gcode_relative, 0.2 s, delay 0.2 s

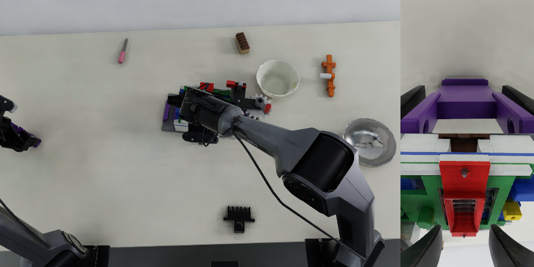R 380 0 116, 51 -5 -86, 13 99 2, 45. L 334 508 43, 29 -18 -94, -52 -85 0, 74. Camera -17 -1 830, 40 1 -92, -2 -100 -2

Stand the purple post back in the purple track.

T1 G91 G1 X0.0 Y0.0 Z0.0 A0.0 B0.0 C0.0 S44.5
T2 G91 G1 X0.0 Y0.0 Z0.0 A-0.4 B0.2 C-0.1 S33.7
